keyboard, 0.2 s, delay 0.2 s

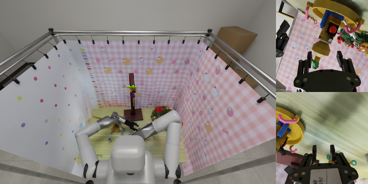R -28 1071 388, -5 95 31, -83 13 -55, 30. L -3 1044 498, 88 37 -29, 13 40 91, 55. Camera 1173, 1 72 69, 100 -1 0

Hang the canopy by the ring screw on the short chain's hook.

L> a4 r8 k7 q4 j1
